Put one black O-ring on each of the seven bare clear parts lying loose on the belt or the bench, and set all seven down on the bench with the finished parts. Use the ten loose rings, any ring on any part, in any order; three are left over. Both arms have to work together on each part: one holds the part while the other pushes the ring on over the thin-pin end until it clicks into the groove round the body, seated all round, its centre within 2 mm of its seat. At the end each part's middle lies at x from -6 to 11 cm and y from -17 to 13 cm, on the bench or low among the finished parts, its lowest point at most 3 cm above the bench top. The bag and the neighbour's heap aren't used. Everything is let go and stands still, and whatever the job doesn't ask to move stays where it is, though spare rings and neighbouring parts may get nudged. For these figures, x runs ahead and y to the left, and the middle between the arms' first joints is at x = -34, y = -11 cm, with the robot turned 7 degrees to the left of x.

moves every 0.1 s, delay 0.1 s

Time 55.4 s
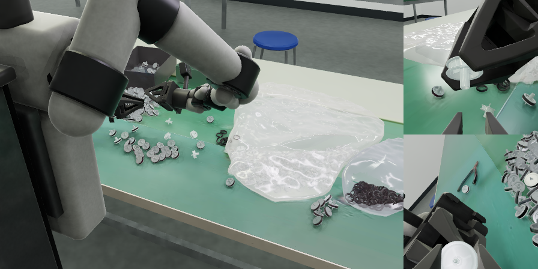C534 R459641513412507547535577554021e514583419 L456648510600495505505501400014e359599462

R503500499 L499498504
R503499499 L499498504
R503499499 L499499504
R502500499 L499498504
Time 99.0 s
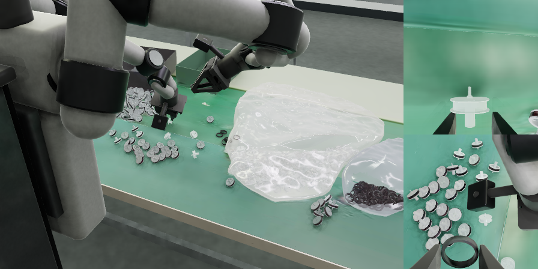C534 R494624487423562515519499598024e526554399 L473673529495591541404484523022e415571476

L502499500499499500478
L501499500500499500490
L500500500500500500495
L500500500500500500495
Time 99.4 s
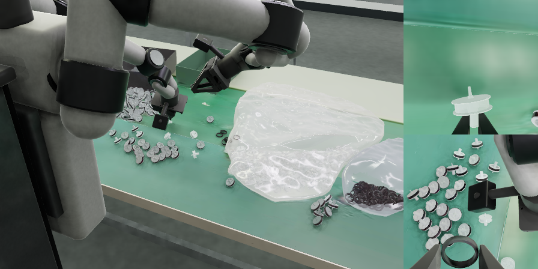C534 R494624487423562515519499598024e526554399 L474673529495591540404484522005e415571476

L500500501500499500495
L498497501
L497494501
R496502502502501501490 L493488503497497498495
R492504505504502503490 L487483507495493496495
R482508509506503505490 L481477509492489495495
R475511512507503506490 L479473508489487494495
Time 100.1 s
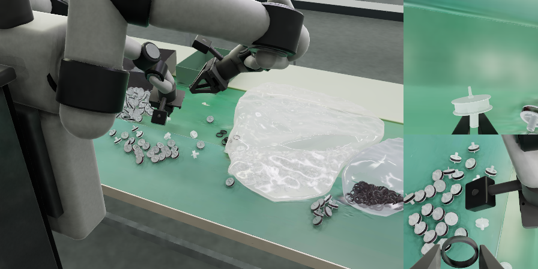C534 R492625488422559519521496598024e527555400 L471669529497594534402490517005e411568477

R467513514508502507490 L475471507489486493495
R463514514508502507490 L471471506489486493495
R466513513508502506490 L470474504489486493495
R469512512508502506490 L471475504489486493495
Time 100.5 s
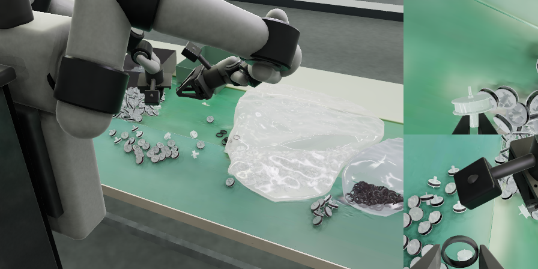C534 R481630494418548530527487595024e526563402 L461658530503599516400503497005e399561480

R473511512508503506490 L476478501488487493495
R476510513509503507490 L478480499488487493495
R481510514509503506490 L484483496489487493495
R483510513508503506490 L488486494489487493495
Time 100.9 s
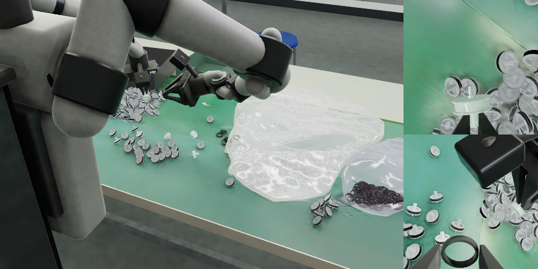C534 R472634499415537538532478592024e524572406 L453651530511599500403511477005e390557480

R483509513505502504490 L494489492488487493495
R486508514503501503490 L497492490488486493495
R489505514 L501496486488486493495
R490505513 L504499484488487493495
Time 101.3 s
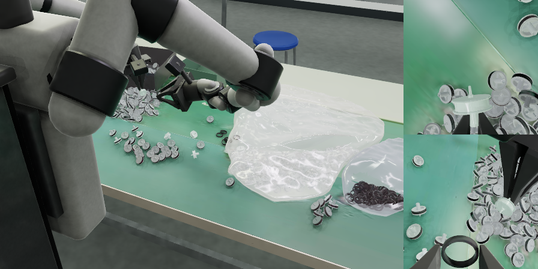C534 R468637504415531542536476590024e522578409 L453647526523596487411516458005e384556480

R491504509 L508499484488487492495
R493503507 L509500484487486493495
R495502503 L510501485487486493495
R497502502 L510501487489487493495
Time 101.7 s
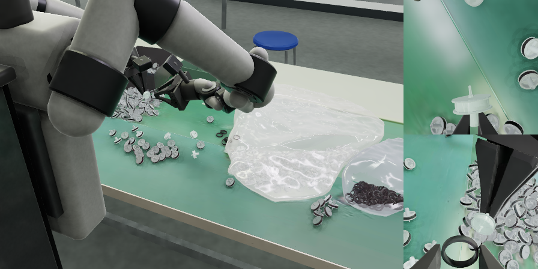C534 R467638507414530543536475590024e520580411 L457647519536590476422515439005e380558479

R497502501 L506500491493492495495
R497502501 L505499493493492495496
R497501500 L505498494492490494496
R497501500 L505499494493490495496
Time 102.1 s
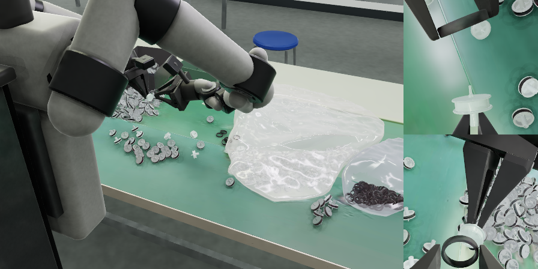C534 R466638507414530542536475590024e520581411 L459646515545584470431512429005e377560479

R497500500 L501499495492490495496
R498500500 L501496496492490494496
L499497498493491495496
L498497499492490495496
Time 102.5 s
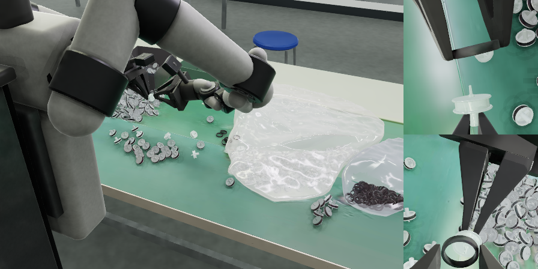C534 R466638507414530542535475590024e520581412 L460646513554577468440508420005e374562478

L499495500490487493496
L498497500493490495496
L497500500494493497496
L499498500493492496496
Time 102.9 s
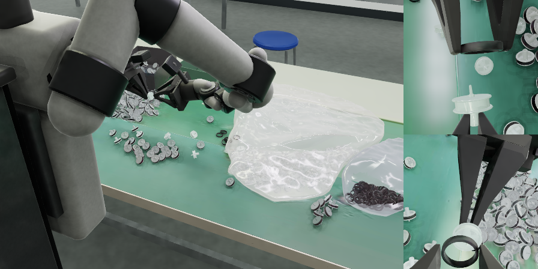C534 R466638507414530542535475590024e520581412 L459645512563571467450504413005e371563478

L499498500495494497496
L498500501499497499496
hold
hold
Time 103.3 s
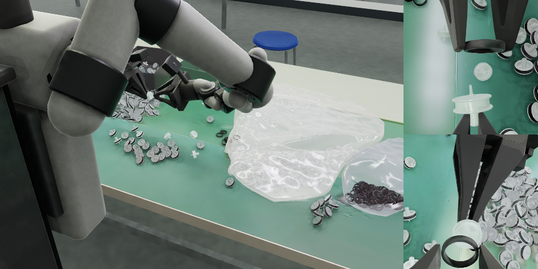C534 R466638507414530542535475590024e520581412 L459644512567567467455501411005e370564477

hold
hold
R499501501499499499490
R499502502499498499490
R498503503499496499490
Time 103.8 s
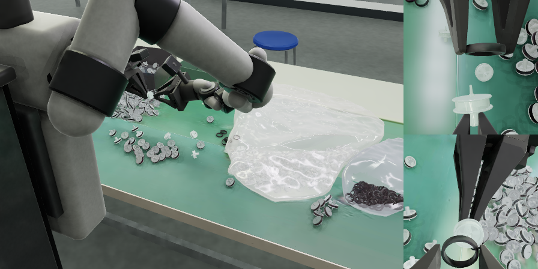C534 R465639507414531541534476591024e519581412 L459644512567567468456501410005e370564477

R499502505499496499490
R498502505499497499490
R497503504499496499490
R498503503499496499490
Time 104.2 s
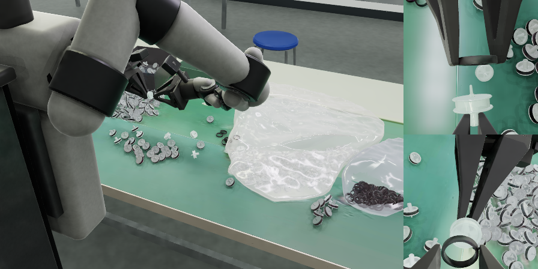C534 R465640509413534536529477593024e517582415 L459644512567567468456501410005e370564477

R498503503499497499490
R497502501
R498501501
R497501501
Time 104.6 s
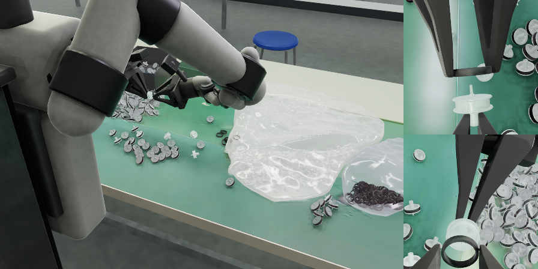C534 R464640510412535533526477594024e516582417 L459644512567567468456501410005e370564477

R496503501
R495503501
R495503501
R494503501
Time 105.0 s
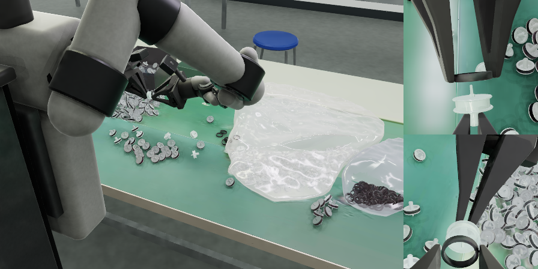C534 R464641510412535533526477594024e516583417 L459644513567567468456501410005e370564477

R495502501
R496501500
hold
hold
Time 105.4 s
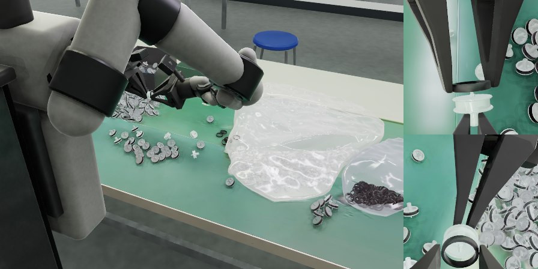C534 R463641511412535533526477594024e515583418 L459644512567567468456501410005e370564477

hold
R495501501
R492502501
R489503501
R487504500
R486504499
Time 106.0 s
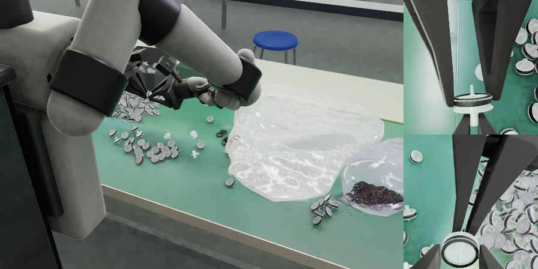C534 R461642511413535534527477593024e514584418 L459644512567567468456501410005e369564477

R486504498
R488503496
R491501497 L503499498
R493500497 L503498498
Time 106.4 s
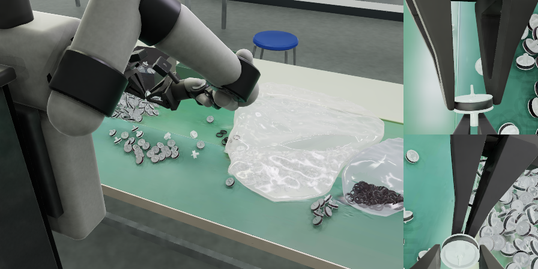C534 R459643512413535535528476593024e514584419 L458645513567567468457500410004e369564477

R496500497 L503498498
R498499498 L503498498
R500499499 L503498498
R501499499 L503499499
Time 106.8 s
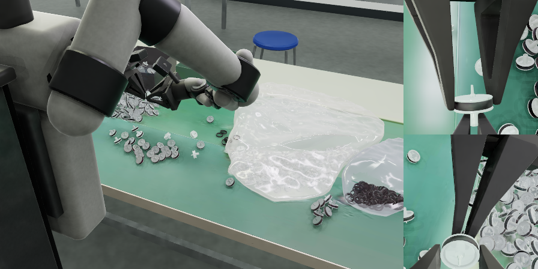C534 R460643512413535534527477593024e514584419 L458645513567567468457500410004e369564477

R501499499 L502499499
R500499500
hold
hold
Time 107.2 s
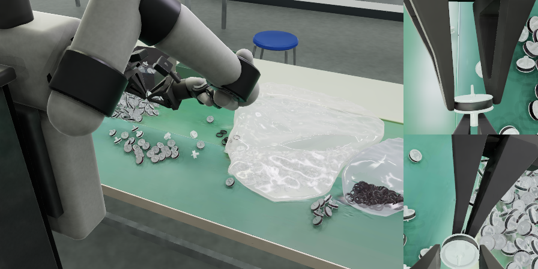C534 R460643512413536534527477594024e514584419 L458645513567567468457501410004e369564477

hold
hold
hold
hold
R499500500499500501519
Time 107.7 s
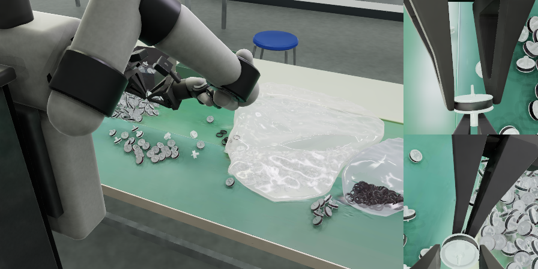C534 R460643512413535533526477594024e514584419 L458645513567567468457501410004e369564477

R499500500499500501519
R499499500500500500514
R502499500 L495503503
R503500500 L494503504
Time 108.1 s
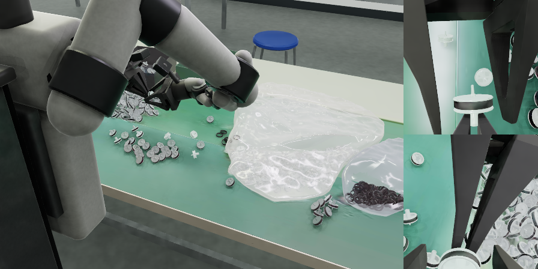C534 R459643512412535533526478594041e514584419 L460644512567566467455501411004e370564477

L495503502
R502499500 L497502502
R504498499 L494503503
R506498499 L492503504
R511498497498502496500 L486507499503500503496
R514498496496503491500 L481511493506502507496
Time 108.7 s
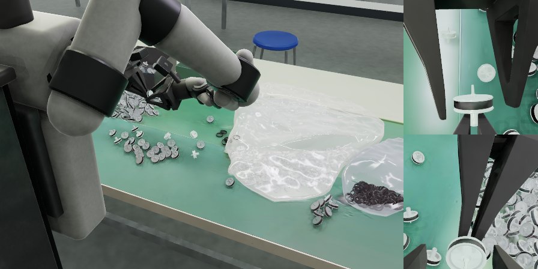C534 R460643510413537532526478594041e515582418 L458645513567568469456502410004e368562476

R517501495494504486493 L477515484509503511496
R519506493493505483493 L478514481512502512496
R516511491492504482500 L478514480513502512496
R514514492492504482500 L478514481513502512496
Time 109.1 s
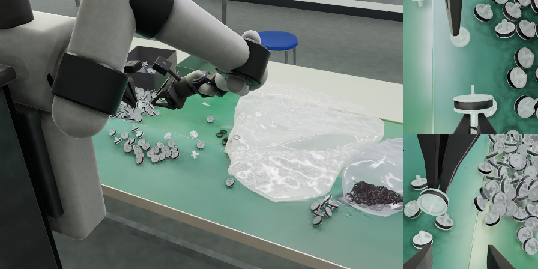C534 R465645507423555532527483595034e518574417 L450650506556579476452507412004e365558475

R511514495493504482500 L481513482513503512496
R508514495493504482500 L483512483513503512496
R506513495493504481500 L485512485514503512496
R501511497494503482500 L486512485514503512496
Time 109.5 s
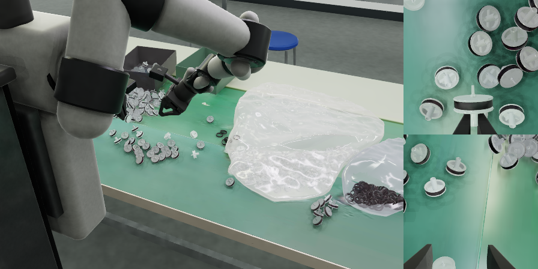C534 R471653503445579527530489595034e517565418 L441657498539592492447515417004e364553472

R498509499494502483500 L489511487513503512496
R499510498493502482500 L492510487513503512496
R498510499493502482500 L495509488513504512496
R497509500493503483500e483500518 L495510488513504512496
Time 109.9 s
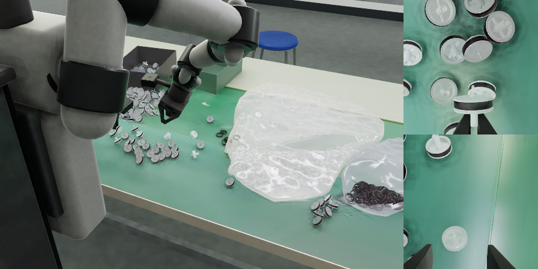C534 R472658502464591521532491594034e513562423 L436661495524597506443519420004e366552473

R497509501493503483500e480503520 L496510490513504511496
R499510499492503483500 L498510490512504511496
R495505501495501490500 L501507493507503507496
R495504501496500492500 L502507494507503506496
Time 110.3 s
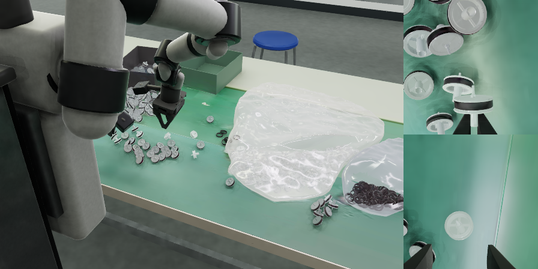C534 R472662501486598512535494593034e506562430 L433665492509597522437523426004e372554475

R501505501496501490500 L499508496509503507496
R501505500496501490500 L499509493507503507496
R494503501498500495500 L502507495506503506496
R496503502 L501506499507502506496
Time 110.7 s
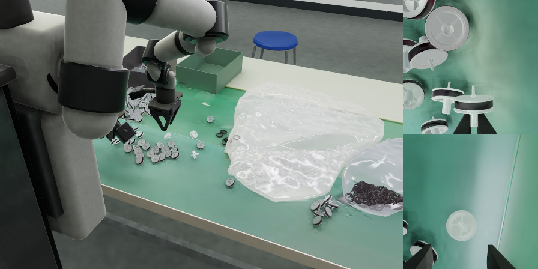C534 R471663501498600507536494593034e500563434 L433668490501595532432524431004e379559477

R501504501 L500507499507502506496
R501505500 L500506498506502506496
R499505499 L501506499505502504496
R498505500 L501505500504502503496
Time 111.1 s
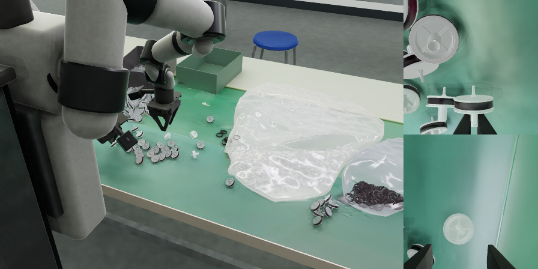C534 R472664501499600507537494593034e499563435 L433669490495592539430525433004e383562478

R498504500 L499504500
R498502500 L499502499
R498501500
R498501500
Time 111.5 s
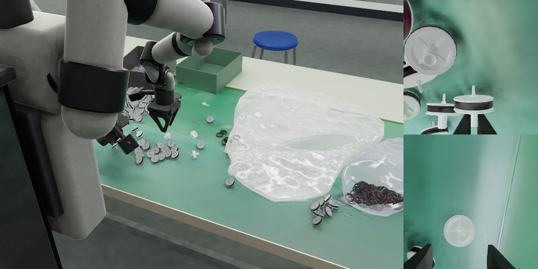C534 R472665501499600506537494593034e499564435 L433670490494591541429525434004e385564478

R498501500
hold
hold
hold
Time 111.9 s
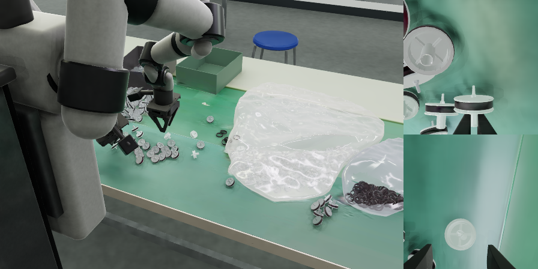C534 R472665501499600507536494593034e499564436 L433671490494591542428525435004e385564478

hold
R501504500 L500500500500500500514
R501507500 L500500500500500500511
R501513500 L500499500500500500509
R499517501 L500498500
R498516500 L501495499498499496500
